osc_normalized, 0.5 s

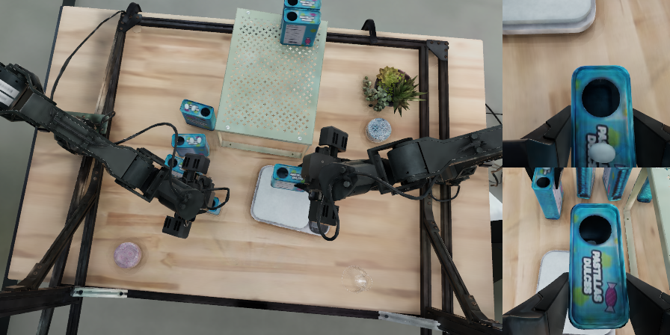R -80 -80 217, 8 63 -77, 100 -9 2, 36. L -137 133 91, -8 -48 -87, -98 18 -1, 35. Camera -238 21 1010, 21 1 -98, 8 -100 1

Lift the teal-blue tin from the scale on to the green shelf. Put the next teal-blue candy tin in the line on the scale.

[0.132, 0.004, 0.122, 0.000, 0.000, 0.000, 0.41, 0.010, -0.124, 0.027, -0.008, -0.001, 0.036, 0.39]
